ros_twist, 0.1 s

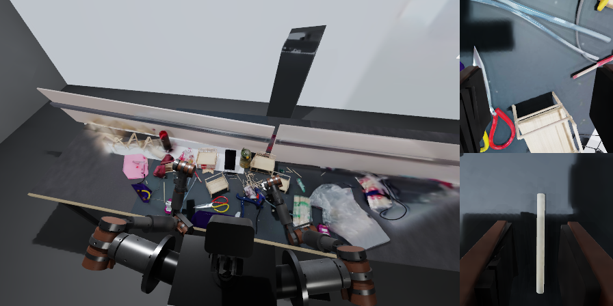R 507 -271 28, 20 -34 -92, -87 -49 -1, 20. L 434 299 222, 20 6 -98, 94 27 21, 47. Camera -130 -2 1259, 63 4 -78, 11 -99 3

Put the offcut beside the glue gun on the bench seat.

right_twist: {linear: {x: -0.007, y: 0.001, z: -0.013}, angular: {x: 0.00, y: 0.00, z: 0.00}}
right_gripper: {position: 0.018}
left_twist: {linear: {x: 0.000, y: 0.000, z: 0.000}, angular: {x: 0.00, y: 0.00, z: 0.00}}
left_gripper: {position: 0.046}
